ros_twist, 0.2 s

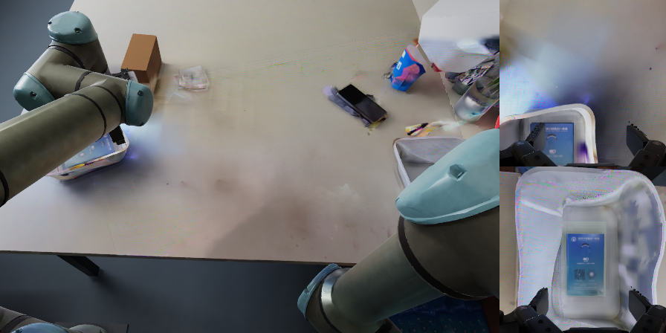R 430 -585 171, 0 0 -100, -7 100 0, 87. L 526 313 127, -1 0 -100, -89 -46 0, 87. Camera 5 -3 858, 51 -4 -86, 2 -100 6

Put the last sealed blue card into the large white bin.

finished: true
